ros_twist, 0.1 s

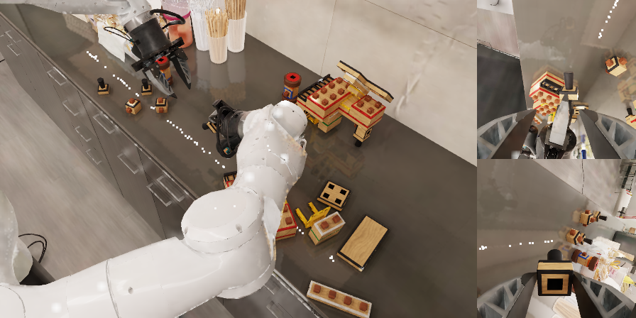R 535 73 120, 1 82 -57, -25 56 79, 30. L 506 160 196, 5 -65 -76, 98 17 -8, 43. Camera 133 -458 807, 42 46 -78, 74 -67 0

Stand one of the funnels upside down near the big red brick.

right_twist: {linear: {x: 0.051, y: -0.049, z: -0.025}, angular: {x: -0.61, y: -0.33, z: 0.11}}
right_gripper: {position: 0.000}
left_twist: {linear: {x: 0.000, y: 0.000, z: 0.000}, angular: {x: 0.00, y: 0.00, z: 0.00}}
left_gripper: {position: 0.045}
